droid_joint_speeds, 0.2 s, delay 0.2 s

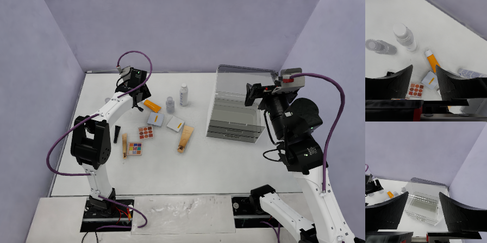R joints 19 47 68 -17 12 -3, 286 -248 438, 99 9 7, 9 -99 5, 86. L joints -17 109 86 -24 -26 -35, 489 213 126, 71 24 -66, 42 -90 13, 65. Camera -156 15 940, 52 -2 -85, -2 -100 1

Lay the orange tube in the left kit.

[0.00, 0.00, 0.00, 0.00, 0.00, 0.00, 0.00, -0.16, 0.54, 0.59, -0.49, -0.25, -0.72, 0.23]
